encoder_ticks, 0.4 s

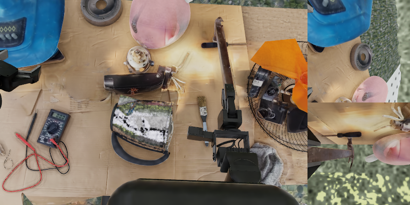R joints 10 -25 43 -91 58 40 -22, 414 -183 123, 99 0 -17, 17 1 99, 26. L joints 10 28 19 -98 5 33 -44, 460 428 197, 74 -31 -60, -38 -92 0, 107. Camera 160 37 971, 23 1 -97, 5 -100 0
2158,1766,2541,1013,2710,2498,1798,26,2158,2362,2267,931,2100,2428,1549,107

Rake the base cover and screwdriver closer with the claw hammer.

2170,1761,2544,1005,2713,2502,1797,0,2158,2362,2267,931,2100,2428,1549,107
